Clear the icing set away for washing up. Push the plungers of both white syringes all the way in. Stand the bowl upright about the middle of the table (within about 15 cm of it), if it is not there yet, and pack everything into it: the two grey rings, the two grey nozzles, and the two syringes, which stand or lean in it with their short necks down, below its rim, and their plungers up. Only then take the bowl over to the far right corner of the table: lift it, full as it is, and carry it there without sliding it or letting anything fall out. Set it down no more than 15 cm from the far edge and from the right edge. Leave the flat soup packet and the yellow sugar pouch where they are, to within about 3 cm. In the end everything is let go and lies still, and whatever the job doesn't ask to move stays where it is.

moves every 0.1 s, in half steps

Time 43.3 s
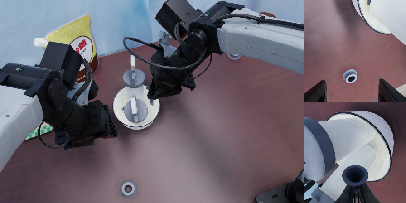C565 R499650323445580477583556500008 L472650296533594498593468520056

R501504498 L476472411492490518500
R501504498 L476476409491488520500
R502504501 L479478407491488522500
L479480407489486522500
L492488407485484527500
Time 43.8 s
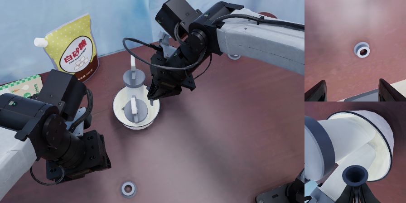C565 R499650323445580477583556500008 L470648280524597493594479525056

L504498409483480533500
L505502430485482529500
L515510471488482524500
L523514505494482519500
L533520521495486517500
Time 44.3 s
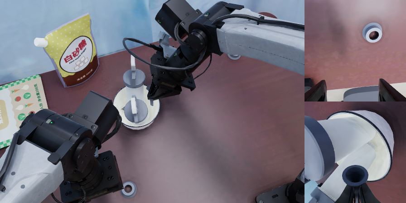C565 R499650323445580477583556500008 L475651269509598483594497533056

L536516526498488512500
L530506531504490508500
L521500532505492504500
L518496529505494504500
L515496526505496504500
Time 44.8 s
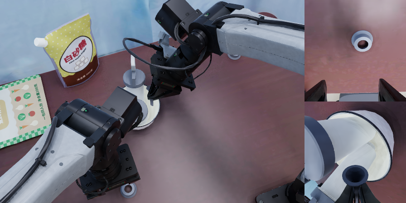C565 R499650323445580477583556500008 L481655273505598482593502537056

L514496521
L512496521
L512496521
L512496521
L509494518
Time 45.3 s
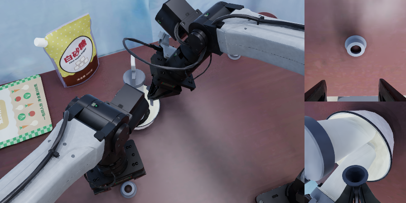C565 R499650323445580477583556500008 L483656275505598482593502538056

L507492513
L503490509
L501488509
L501488509
L501488509
L500490506
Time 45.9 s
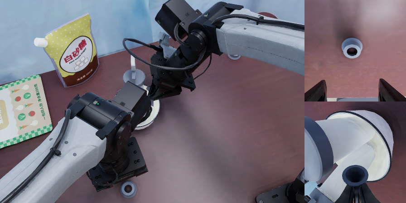C565 R499651323446580476583556500008 L484656277505599484593501538056

L497494501
L497498497
L497498497
L497500497
hold
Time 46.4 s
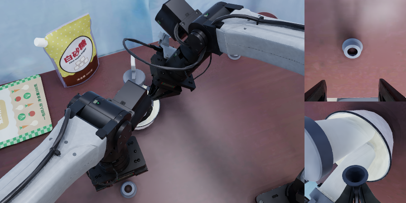C565 R499651323446581476583556500008 L484655277504599484592502538056

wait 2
R492520499 L502526494
R487540500 L504550489
R485552501 L505578483
R486556498 L507592485
R488538498 L509572497
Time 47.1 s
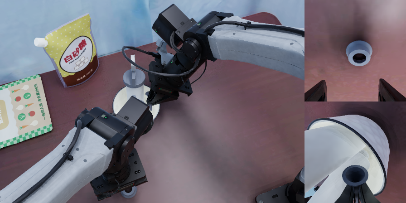C565 R499658323447581475584555499008 L483666272502598481593506537056

R487528500 L513560506506498495500
R487526500505500504493 L514550509506498494500
R492522499 L511548504506498495500
R495516496 L509546499
R494508498 L509532499
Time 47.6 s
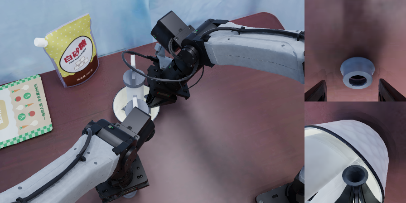C565 R498662323446581476583555500008 L484674272503598482592504538056

R494504498 L508520502
R497504497 L506512502
R497504497 L503510499
R497504497502500501514 L501510496
R496502499502500501508 L501510496
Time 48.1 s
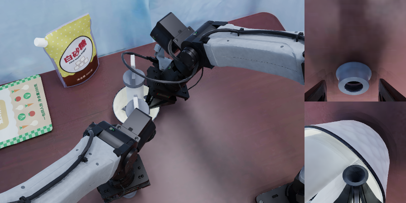C565 R497662323446581477583556500013 L485675273504599484592503538056

R498500499502500501505 L501508496
L501504498
hold
hold
hold
L501500498498500499491
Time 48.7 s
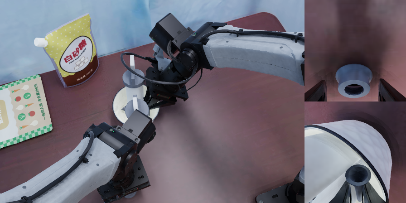C565 R497662323446581477583556501015 L485676273504599484592503538054

L501500498498500499491
L501500498498500499482
L500500500500500500482
L500498500500500500482
L500498500500500500482
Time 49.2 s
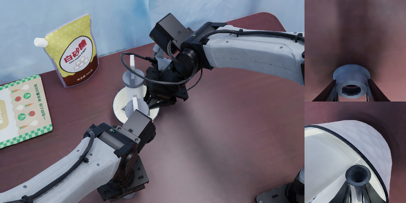C565 R497662323446581477583556501015 L485676273504599484592503538032

L500498500500500500482
L500500500500502500491
L500498500500500500491
R506468500 L500498500500500500491
R512440502
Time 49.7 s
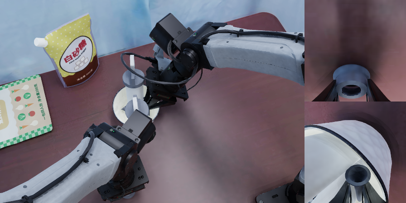C565 R497662323446581477583556501015 L485676273504599484592503538031

R510440503
R524432518508498501500
R544436535516498497500
R544448535516498497500
R552462542523498495540
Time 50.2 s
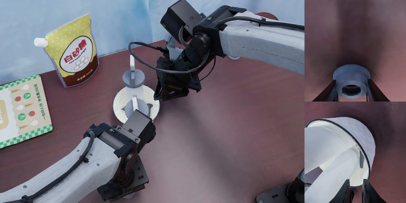C565 R505654325450584481586551501025 L485676273504599484592503538031

R558476543528496492540
R570486550531496487521
R559492540525494489500
R561496538525494487500
R565498541527494488500
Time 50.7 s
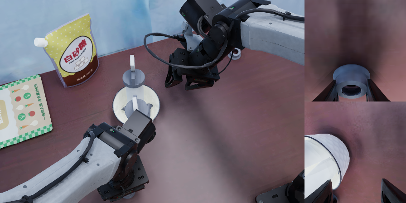C565 R515653332456590492589544507054 L485676273504599484592503538031

R577498548532494485500
R558492543528494490500
R554490549530494491500
R556492554533494489500
R569494560535494488500
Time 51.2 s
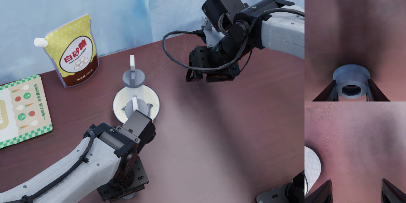C565 R530655338466594506594533513054 L484676272503599483592503538031

R555490553530494491500
R552488554533494489500 L501488503
R555490557535492488500 L501474503
R569492562538494487500 L501462503
R553488557532494491500 L501466503
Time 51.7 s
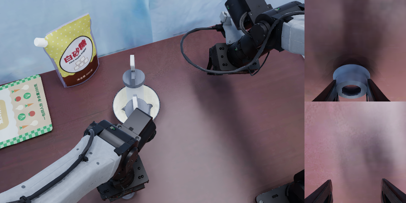C565 R544657345475595520596521517054 L484674272503598482592504538031

R552486561535494490500 L501454503
R550484562535492490500 L501448503
R557486560535494488500 L501442503
R551484558533494489500 L500446500
R529480547527494494500 L497462497
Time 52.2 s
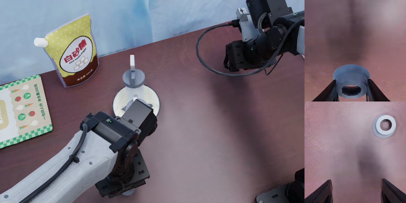C565 R554658351482593531597512520054 L485666274503599484592503538031

R522480545525494495500 L495470494
R520480542525494495500 L497472497
R523482541522496497500 L500470500
R521480538520496496500 L501470503
R516478536520496498500 L499472502
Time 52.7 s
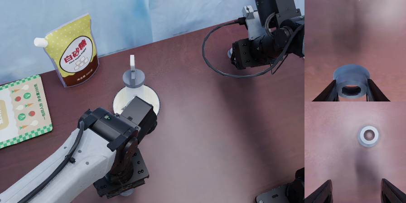C565 R560658355486591538597506522054 L485663273503598482592504538031

R513480533520496498500 L500474500
R513482531518498497500 L499476502
R513480531517498499500 L501476503
R511480533517498499500 L501478503
R507480530515498500500 L501480503
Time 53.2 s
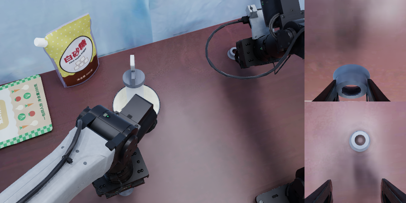C565 R563659357488590542597502523055 L484661273502598482592505538031

R502480526513498500500 L501484503
R499480523512498502500 L501486503
R499480523512498502500 L503486505
R498480520511498504500 L503486505
R498480520511498504500 L503488503
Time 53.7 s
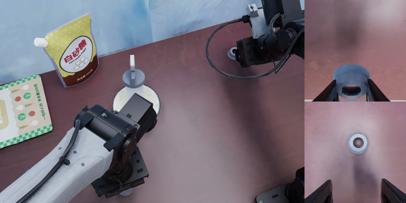C565 R563658358488589544597502523055 L485659273503598483592504538031

R498482518510498503500 L501492503
R496486513506498502500
R496492507
R496494505
R496494505
R498494506
R498494506
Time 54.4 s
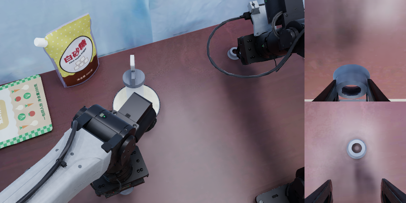C565 R563657360488587547597501524055 L485658273504599484592503538031

R499496504
hold
hold
hold
R498524512 L489498509497492497490
R496546526 L480496517495482494490
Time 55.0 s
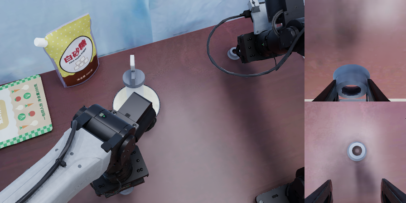C565 R563657361487587548597501524055 L484658274505599484592502540031

R494572538 L468492528493470489490
R492586544 L460490533491464489490
R493564536 L471490524493470489490
R492550533 L473490527491468489490
R492540533 L468490528490462486490
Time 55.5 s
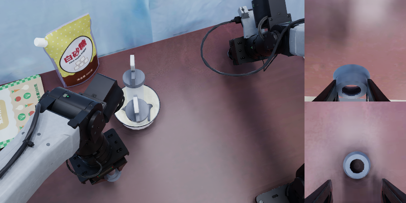C565 R562669367488588546597501524055 L477656280515597483582498558031

R493542529 L461488536488456484490
R495542523 L454490540486452483490
R498528514 L459492537483452482490
R497516510 L461494536481452481490
R498510506 L466490495481462486490
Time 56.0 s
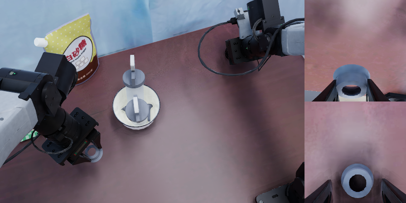C565 R561673370487587548597501524055 L467652289530594486559493580031

R499510504 L470482455485474489490
R500514500 L478476430488484492490
R501514498 L482460419488478490490
R501514498 L485450422489470488490
R501510496 L492468441488474490490
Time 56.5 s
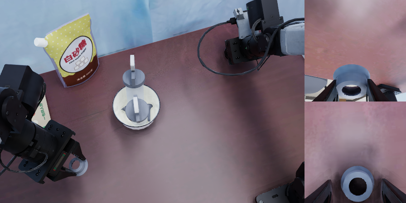C565 R561674371487587547597501524055 L462645280536592488548493587031

R501504498500500500491 L510482482485468487490
R501502498500500500491 L524496522482460484490
R501502498500500500482 L532504556482456484490
R501502496500500500482 L537508581485458483490
R501502496500500500482 L540510592488460484490
